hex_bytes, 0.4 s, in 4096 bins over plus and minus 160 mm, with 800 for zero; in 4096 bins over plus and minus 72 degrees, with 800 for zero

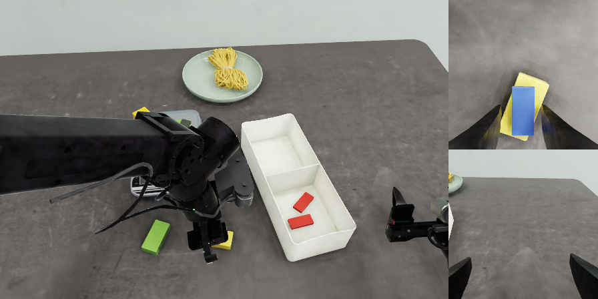R 318 499 340, -3 28 96, 100 -4 4, 88. L -19 579 317, 23 97 3, 16 -1 -99, 35. Camera 609, 0 76 65, 100 0 0

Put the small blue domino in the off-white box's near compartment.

8008008008008008000008008008008017FE7F6FFF
